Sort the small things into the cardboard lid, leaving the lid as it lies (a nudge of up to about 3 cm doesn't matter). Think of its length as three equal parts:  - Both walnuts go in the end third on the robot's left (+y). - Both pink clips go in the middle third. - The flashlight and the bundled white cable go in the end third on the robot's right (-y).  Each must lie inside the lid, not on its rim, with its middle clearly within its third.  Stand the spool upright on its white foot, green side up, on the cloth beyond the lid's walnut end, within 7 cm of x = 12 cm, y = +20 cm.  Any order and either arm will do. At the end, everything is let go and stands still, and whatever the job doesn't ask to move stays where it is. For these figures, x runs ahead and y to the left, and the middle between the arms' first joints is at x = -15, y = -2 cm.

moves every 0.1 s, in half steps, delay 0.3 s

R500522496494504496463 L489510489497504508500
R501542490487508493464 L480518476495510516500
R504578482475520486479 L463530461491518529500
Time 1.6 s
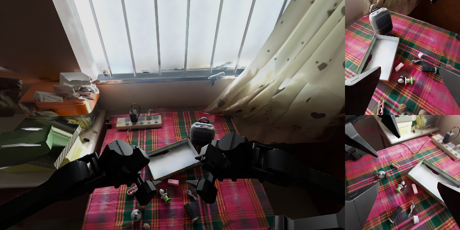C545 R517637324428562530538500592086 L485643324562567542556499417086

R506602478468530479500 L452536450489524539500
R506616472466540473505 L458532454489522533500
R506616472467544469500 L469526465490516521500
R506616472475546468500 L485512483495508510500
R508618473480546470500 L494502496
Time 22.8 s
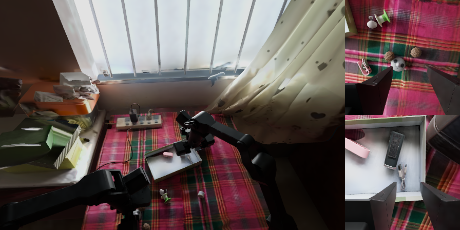C545 R528686376496599512593499538035 L472681301513599502515500401051

R619510514500506498500 L508532495
R615498514500508500500 L502510498
R586484507500508500500
R556480505
R524488502
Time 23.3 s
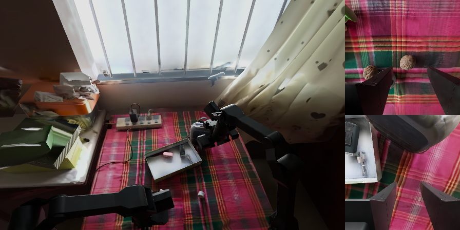C545 R557682380497599512594499535035 L476695297500600500506500400051

R508496499
hold
hold
hold
hold
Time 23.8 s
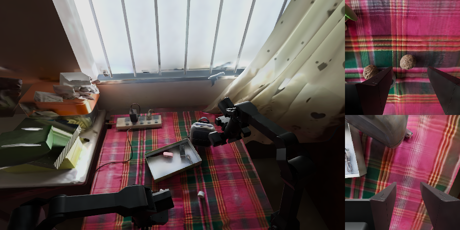C545 R564680381496599513594499534035 L476695297500600500506500400051

L500520500
L500538500500498498500
L498550500
L498548500
L500538500
L500528500
L500514500
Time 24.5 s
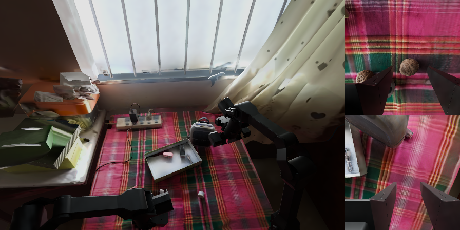C545 R564680381496599513594499534035 L476703297501600500507500400051

L498504500
hold
hold
hold
hold
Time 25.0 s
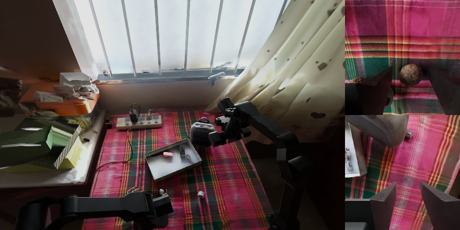C545 R564680381496599513594499533035 L476706297501600500507500400051

L500500498500498502467
L500500500500498500467
L500500500500500500479
L500500500500500500492
L500500500500500500492
L500500500500500500492
L501484512500496500490
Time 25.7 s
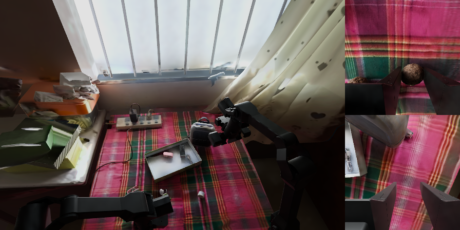C545 R564680381496599513594499533035 L476706297501600500508500400026

L504470524500490500490
L511454565500482496490
L514448598501478494490
L518450620501476492490
L518456624501480492490
L517464626501484492490
